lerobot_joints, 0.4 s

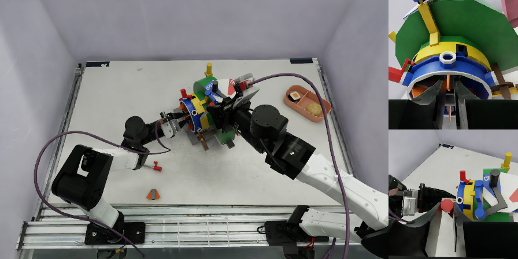R joints 50 63 64 -5 14 14, 268 -23 359, 80 60 -9, 57 -79 -21, 15. L joints -22 93 34 69 45 23, 346 47 198, 39 -92 12, -78 -39 -49, 11. Camera -165 18 971, 51 2 -86, -1 -100 -2
{"right_j1.pos": 50.1, "right_j2.pos": 63.3, "right_j3.pos": 63.9, "right_j4.pos": -5.2, "right_j5.pos": 13.5, "right_j6.pos": 13.8, "right_grip.pos": 19, "left_j1.pos": -22.3, "left_j2.pos": 93.2, "left_j3.pos": 33.6, "left_j4.pos": 69.1, "left_j5.pos": 45.1, "left_j6.pos": 23.3, "left_grip.pos": 14}

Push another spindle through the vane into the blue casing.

{"right_j1.pos": 59.6, "right_j2.pos": 70.3, "right_j3.pos": 51.5, "right_j4.pos": 30.1, "right_j5.pos": 33.9, "right_j6.pos": -4.7, "right_grip.pos": 0, "left_j1.pos": -22.3, "left_j2.pos": 93.2, "left_j3.pos": 33.6, "left_j4.pos": 69.1, "left_j5.pos": 45.1, "left_j6.pos": 23.3, "left_grip.pos": 0}
